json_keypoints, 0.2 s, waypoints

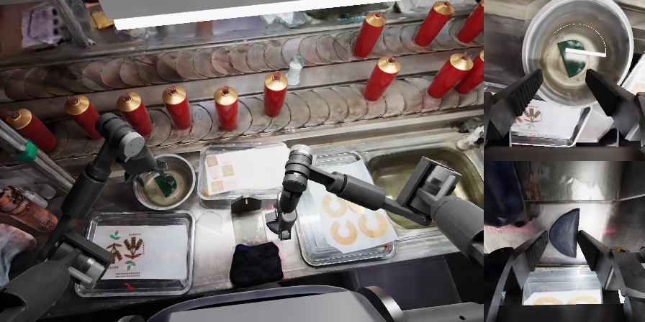R 311 -136 170, -5 0 -100, 100 2 -5, 48. L 493 254 236, 1 -6 -100, 16 -98 6, 66. Camera 70 15 1171, 44 -5 -90, -11 -99 0
{"right": {"points": [317.0, -136.6, 289.4, 276.9, -137.0, 171.3, 344.8, -135.5, 167.8]}, "left": {"points": [492.2, 260.8, 355.5, 500.0, 211.9, 238.1, 486.0, 296.3, 233.3]}}

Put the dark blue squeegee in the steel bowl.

{"right": {"points": [316.6, -137.5, 290.1, 301.8, -137.2, 170.6, 321.8, -136.8, 169.8]}, "left": {"points": [469.6, 390.2, 336.6, 486.7, 307.7, 245.3, 475.4, 363.8, 215.3]}}
